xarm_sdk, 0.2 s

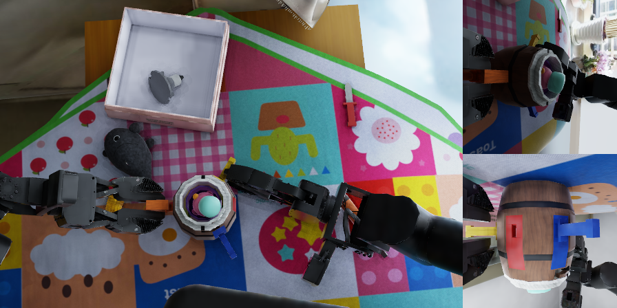R 357 -4 56, 42 91 -2, 1 2 100, 22. L 313 126 66, -8 -88 -47, -100 8 1, 16. Camera 144 16 1115, 23 -2 -97, -9 -100 0
right.set_servo_cartesian([357.2, -3.6, 55.7, 91.3, 0.0, 155.2])
right.set_gripper_position(227)
left.set_servo_cartesian([313.3, 125.6, 66.2, 179.1, -61.7, -94.0])
left.set_gripper_position(166)

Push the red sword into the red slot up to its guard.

right.set_servo_cartesian([355.7, -15.5, 58.5, 91.2, 0.3, 154.9])
right.set_gripper_position(233)
left.set_servo_cartesian([313.4, 125.6, 66.2, 179.3, -61.8, -94.1])
left.set_gripper_position(0)
